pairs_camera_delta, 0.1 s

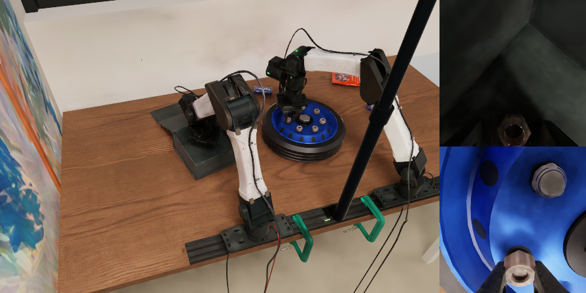R 248 -99 1261, 0 72 69, 100 -1 1, 20. L -36 -23 1293, 18 31 93, 94 23 -26, 42. Camera 912, 0 -71 -70

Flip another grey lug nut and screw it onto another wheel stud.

R: position x=+2 y=+2 z=+2 rotation rx=-0.3 ry=+24.9 rz=+23.6 grip=-6 | L: grip=+1
